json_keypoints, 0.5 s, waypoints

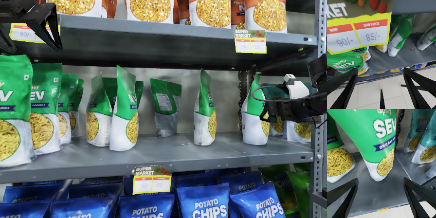R 291 -392 112, 94 -13 -33, -14 -99 -3, 98. L 200 277 277, 82 -16 -55, -19 -98 0, 97. Camera -150 64 156, 99 -16 -3, -16 -99 0
{"right": {"points": [178.4, -376.6, 151.4, 299.2, -333.5, 113.7, 282.4, -449.9, 110.4]}, "left": {"points": [101.0, 296.0, 342.6, 188.7, 219.7, 276.9, 210.5, 334.8, 276.8]}}

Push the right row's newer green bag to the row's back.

{"right": {"points": [181.7, -377.2, 154.0, 301.9, -331.9, 116.9, 288.2, -449.2, 117.1]}, "left": {"points": [101.5, 296.5, 343.2, 189.0, 220.0, 277.0, 210.7, 336.0, 276.9]}}
